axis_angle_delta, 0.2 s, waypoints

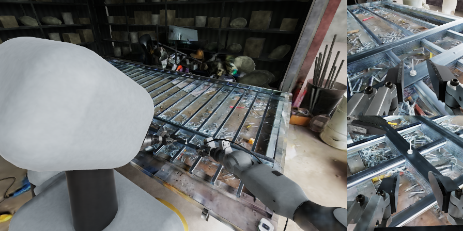R 590 66 160, 43 75 -50, 87 -49 0, 39. L 605 212 153, 83 -49 -28, -51 -86 0, 28. Camera -50 -197 807, 70 47 -54, 56 -83 0

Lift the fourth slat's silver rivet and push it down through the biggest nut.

done
